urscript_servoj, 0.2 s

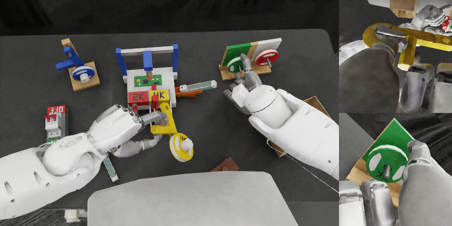R joints 57 -45 6 78 54 -37 12, 602 -185 91, 92 40 -6, 6 1 100, 83, tips -51 -46 202, -50 -144 200, -16 -72 106, 1 -77 95, 21 -84 84. L joints 61 -61 -11 109 -100 -39 7, 371 43 196, 18 -78 -60, 80 -24 55, 17, tips -42 82 195, -41 109 195, -17 71 106, 1 78 96, 18 81 87. Camera 158 26 840, 37 0 -93, -1 -100 0
servoj([0.9991, -0.7878, 0.1051, 1.3632, 0.9370, -0.6481, 0.2049]) # right
rq_move(33) # right
set_thumb([-0.051, -0.046, 0.202]) # right
set_index([-0.050, -0.144, 0.200]) # right
set_middle([-0.016, -0.072, 0.106]) # right
set_ring([0.001, -0.077, 0.095]) # right
set_little([0.021, -0.084, 0.084]) # right
servoj([1.0582, -1.0565, -0.1887, 1.9074, -1.7428, -0.6884, 0.1191]) # left
rq_move(211) # left
set_thumb([-0.042, 0.082, 0.195]) # left
set_index([-0.041, 0.109, 0.195]) # left
set_middle([-0.017, 0.071, 0.106]) # left
set_ring([0.001, 0.078, 0.096]) # left
set_little([0.018, 0.081, 0.087]) # left

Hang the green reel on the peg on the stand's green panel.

rq_move(25) # right
set_thumb([-0.051, -0.047, 0.202]) # right
set_index([-0.050, -0.143, 0.200]) # right
rq_move(255) # left
set_thumb([-0.042, 0.081, 0.195]) # left
